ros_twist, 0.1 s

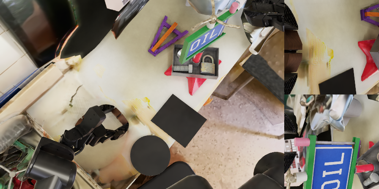R 356 -504 358, 79 16 -59, -22 98 -2, 29. L 395 -67 34, 7 -76 -65, -100 -10 0, 71. Camera 146 6 1040, 25 -18 -95, -57 -82 0

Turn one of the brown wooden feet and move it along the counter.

right_twist: {linear: {x: 0.000, y: 0.000, z: 0.000}, angular: {x: 0.00, y: 0.00, z: 0.00}}
right_gripper: {position: 0.032}
left_twist: {linear: {x: -0.004, y: 0.005, z: -0.017}, angular: {x: 0.01, y: 0.02, z: 0.00}}
left_gripper: {position: 0.031}
